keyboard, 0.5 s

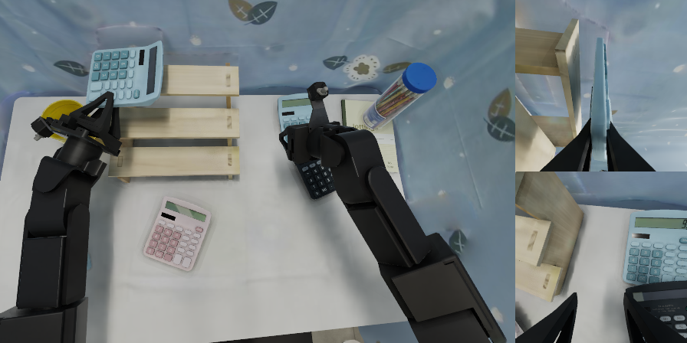R 117 518 228, -37 80 47, 92 24 30, 47. L -236 455 260, 33 -5 94, -11 -99 -1, 12. Camera 663, 8 96 27, 100 -8 0

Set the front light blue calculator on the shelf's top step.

R> d35 f33 w35 k2 q5 l9 L> a2 f11 w5 x12
